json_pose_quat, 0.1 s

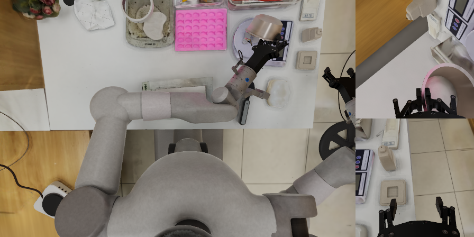R 318 -519 111, 71 -3 -71, -4 -100 0, 70. L 423 -275 169, 74 -64 -21, 23 53 -82, 7. Camera 304 -2 863, -19 5 -98, -2 -100 -5
{"right": {"position": [0.318, -0.519, 0.111], "rotation": [0.008, 0.923, -0.021, 0.384], "gripper": 0.070}, "left": {"position": [0.423, -0.275, 0.169], "rotation": [0.414, -0.106, 0.771, -0.472], "gripper": 0.007}}

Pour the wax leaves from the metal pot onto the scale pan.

{"right": {"gripper": 0.071}, "left": {"position": [0.424, -0.273, 0.168], "rotation": [0.415, -0.108, 0.771, -0.470], "gripper": 0.000}}
